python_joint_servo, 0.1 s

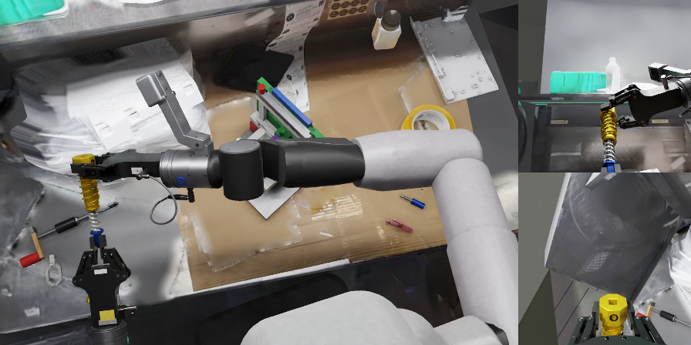R joints 65 19 -75 -100 123 4 -28, 446 227 319, 41 87 -27, 43 -45 -78, 32. L joints 49 38 1 -118 -25 -45 5, 341 259 246, 92 -21 32, -24 -97 3, 8. Camera 108 61 1099, 29 -10 -95, -34 -94 0
right.servo_j([1.140, 0.332, -1.315, -1.739, 2.140, 0.071, -0.483])
right.gripper.move(0.032)
left.servo_j([0.853, 0.664, 0.018, -2.061, -0.442, -0.778, 0.094])
left.gripper.move(0.008)

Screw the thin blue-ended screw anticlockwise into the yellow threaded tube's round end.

right.gripper.move(0.000)
left.servo_j([0.840, 0.666, 0.018, -2.067, -0.445, -0.766, 0.096])
left.gripper.move(0.000)
